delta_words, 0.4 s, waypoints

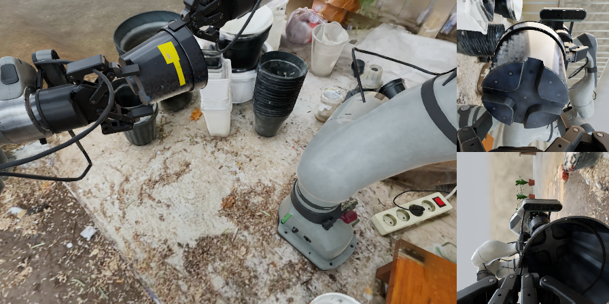R -93 229 456, -75 14 -64, 11 99 9, 4. L -147 298 364, 94 -1 33, -1 -100 1, 88. Camera 700, 0 80 60, 100 0 0

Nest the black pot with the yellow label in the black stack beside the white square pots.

R right 40 away 30 tipaway 7 tipright 8 close 4 L left 12 near 32 tipaway 0
